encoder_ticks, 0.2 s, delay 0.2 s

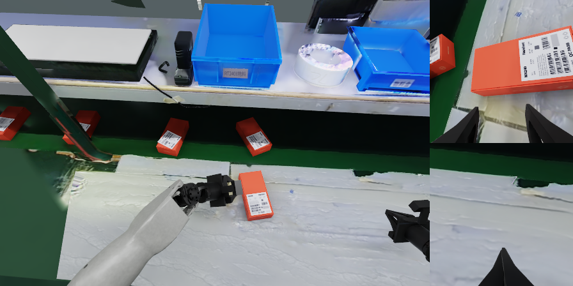R joints 37 -20 -29 109 -16 -26 25, 363 -513 119, 79 3 -61, 5 -100 1, 0. L joints 3 32 -38 -105 -16 16 39, 457 -5 119, 34 -71 -62, -92 -12 -37, 45. Torso joints -205. Base. Head 0 55. Camera 160 61 826, 57 0 -82, -1 -100 0
2470,1826,1718,3285,1861,1748,2328,0,2080,2415,1620,851,1862,2224,2492,45,-205,0,0,2048,2048,2671

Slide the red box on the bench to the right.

2470,1826,1718,3285,1861,1748,2327,0,2080,2415,1620,851,1862,2225,2491,44,-205,17,-5,2053,2048,2672
